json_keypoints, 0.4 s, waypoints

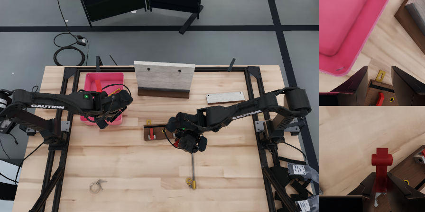R -19 -64 67, -9 46 -88, 43 82 39, 11. L 99 172 115, 37 -36 -86, 49 -71 50, 25. Camera -305 10 1041, 41 0 -91, 0 -100 -1
{"right": {"points": [-8.1, -119.2, 172.7, -25.7, -76.2, 61.0, -12.6, -51.1, 72.8]}, "left": {"points": [54.9, 215.1, 218.1, 109.8, 156.3, 126.3, 87.8, 188.2, 103.7]}}

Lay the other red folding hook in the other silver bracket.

{"right": {"points": [-1.2, -109.0, 177.8, -12.7, -71.6, 64.0, -5.8, -54.1, 70.8]}, "left": {"points": [81.5, 222.2, 220.6, 132.6, 175.2, 120.3, 103.3, 201.8, 102.3]}}
